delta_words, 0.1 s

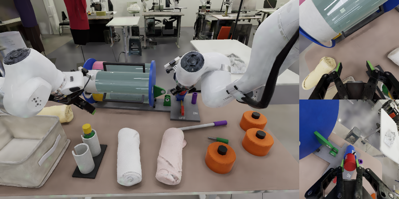R 158 439 726, 8 71 70, 83 -44 35, 43. L -280 436 572, 17 86 48, 85 12 -51, 86. Camera 568, -1 57 82, 100 2 0

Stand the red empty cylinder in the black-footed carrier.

R right 1 up 3 near 4 tipaway 0 close 40
